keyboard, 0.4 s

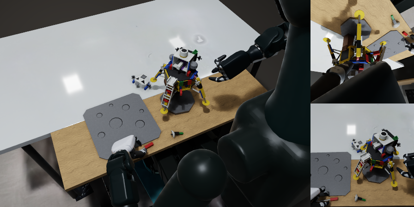R 209 664 672, -61 75 23, -39 -4 -92, 32, tips -29 55 215, -22 102 208, -28 67 143, -46 80 131, -69 89 130. L -47 880 493, 52 74 42, -60 -4 80, 25, tips 7 70 218, 2 116 214, 16 73 153, 34 84 140, 58 94 142. Camera 901, 0 78 63, 100 0 0

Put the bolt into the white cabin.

R> z4 L> d6 f8 w4 z7
